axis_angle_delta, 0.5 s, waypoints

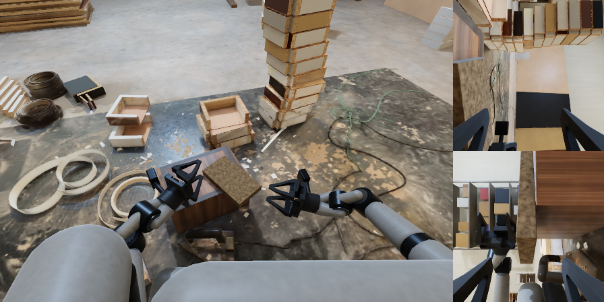R 443 -73 157, 28 96 -2, 0 -2 -100, 64. L 466 143 241, 83 -56 0, 0 0 100, 66. Base. Camera 65 61 740, 69 0 -72, 0 -100 -1

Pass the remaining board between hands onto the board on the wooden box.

right position: 0.6 4.9 -0.1; rotation: 0.75 0.28 0.59 1.7; gripper: 6.5
left position: 0.0 0.0 0.0; rotation: -0.73 -0.31 0.61 0.2; gripper: 6.5
